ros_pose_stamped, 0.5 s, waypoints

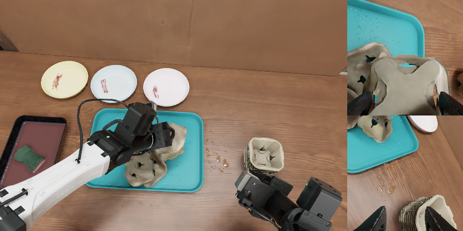R 225 -236 209, 69 37 -62, 72 -44 53, 37. L 356 -3 153, 49 -45 -75, 2 -85 53, 62. Camera 51 -42 847, 47 2 -88, 7 -100 2
right_pose: {position: {x: 0.2253, y: -0.2363, z: 0.2086}, orientation: {x: 0.732, y: 0.525, z: 0.431, w: 0.055}}
right_gripper: {position: 0.0370}
left_pose: {position: {x: 0.3560, y: -0.0026, z: 0.1532}, orientation: {x: 0.931, y: 0.079, z: 0.240, w: 0.263}}
left_gripper: {position: 0.0615}

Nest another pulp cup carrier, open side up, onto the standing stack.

right_pose: {position: {x: 0.1826, y: -0.1410, z: 0.2316}, orientation: {x: 0.661, y: 0.439, z: 0.558, w: -0.244}}
right_gripper: {position: 0.0381}
left_pose: {position: {x: 0.2637, y: 0.0102, z: 0.2106}, orientation: {x: 0.789, y: 0.239, z: 0.296, w: 0.482}}
left_gripper: {position: 0.0205}
